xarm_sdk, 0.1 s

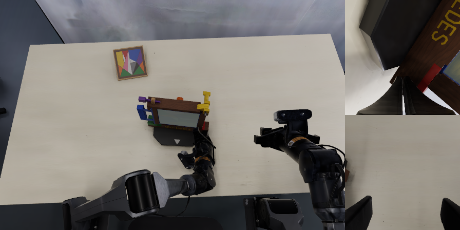R 215 -295 235, 57 -1 -82, -2 -100 0, 69. L 272 -113 37, 82 -14 -55, 56 41 72, 0. Camera 7 6 907, 37 0 -93, -3 -100 -1
right.set_servo_cartesian([214.8, -295.1, 234.8, 179.8, -34.7, -1.1])
right.set_gripper_position(589)
left.set_servo_cartesian([272.1, -113.3, 37.4, 127.6, 24.6, 98.2])
left.set_gripper_position(0)

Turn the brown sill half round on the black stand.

right.set_servo_cartesian([214.9, -295.0, 235.0, 179.8, -34.7, -1.2])
right.set_gripper_position(600)
left.set_servo_cartesian([279.2, -114.2, 45.2, 126.0, 24.8, 97.6])
